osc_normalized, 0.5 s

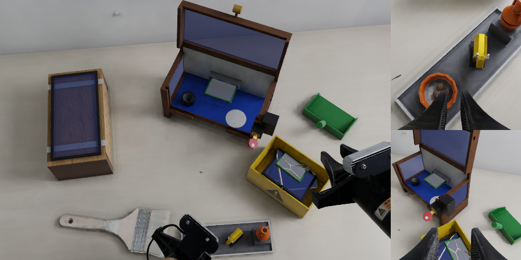R 261 -236 274, 85 22 -48, 24 -97 -1, 30. L 183 -6 54, 42 -47 -78, -75 -66 -1, 14. Camera 4 33 950, 44 -6 -89, -13 -99 0

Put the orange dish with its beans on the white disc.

[0.000, 0.000, 0.000, 0.000, 0.000, 0.000, 0.38, 0.014, -0.034, -0.100, -0.004, -0.001, -0.003, 0.75]
